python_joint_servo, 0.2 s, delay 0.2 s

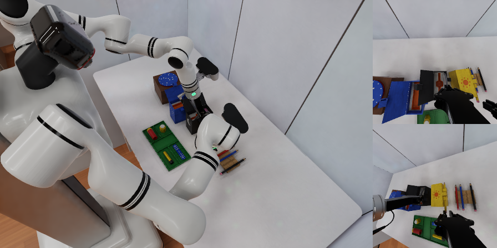R joints 27 95 -103 -88 -118 -74 204, 372 -136 115, 23 43 -87, 6 -90 -43, 15. L joints -81 -120 110 43 -39 -79 -55, 430 -9 114, 24 -2 -97, -5 -100 1, 4. Camera 66 -501 847, 31 52 -80, 85 -52 0
right.servo_j([0.472, 1.651, -1.794, -1.539, -2.054, -1.284, 3.568])
right.gripper.move(0.015)
left.servo_j([-1.412, -2.086, 1.924, 0.754, -0.683, -1.378, -0.955])
left.gripper.move(0.004)

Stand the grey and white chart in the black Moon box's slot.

right.gripper.move(0.014)
left.servo_j([-1.410, -2.088, 1.926, 0.749, -0.682, -1.372, -0.954])
left.gripper.move(0.000)
